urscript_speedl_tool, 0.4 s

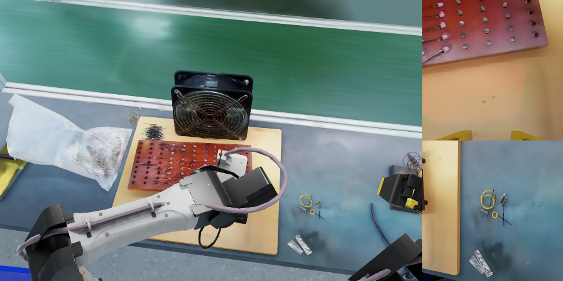R 391 742 347, -39 76 53, 85 52 -11, 94. L 30 783 366, 7 84 54, 98 4 -20, 19. Camera 968, 0 84 55, 100 0 0

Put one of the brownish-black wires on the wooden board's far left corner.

speedl(in_tool([0.000, 0.000, 0.000, 0.00, 0.00, 0.00]), a=5) # right
rq_move(0) # right
speedl(in_tool([-0.028, 0.130, 0.033, 0.00, 0.05, 0.01]), a=5) # left
rq_move(209) # left
